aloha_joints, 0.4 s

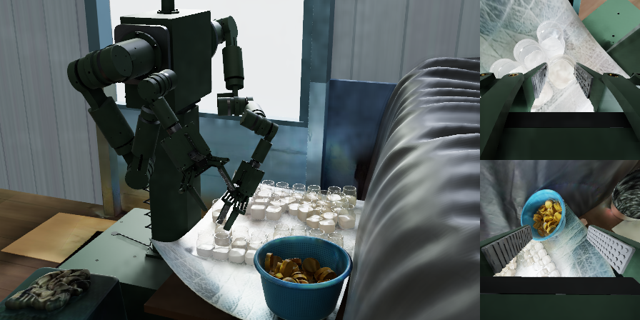R joints 111 -106 76 141 -23 -128 -145, 346 -419 323, 56 2 -83, -51 -78 -36, 85. L joints -107 -119 150 -58 -31 80 70, 230 -107 92, -35 -39 -85, -75 66 0, 45. Camera 860 -1675 931, -32 88 -34, 94 34 0
[-1.872, -2.077, 2.618, -1.013, -0.536, 1.395, 1.221, 0.53, 1.930, -1.856, 1.325, 2.452, -0.406, -2.238, -2.538, 1.00]

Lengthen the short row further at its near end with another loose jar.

[-1.893, -2.109, 2.605, -0.923, -0.540, 1.351, 1.250, 0.45, 1.930, -1.856, 1.325, 2.452, -0.406, -2.238, -2.538, 1.00]
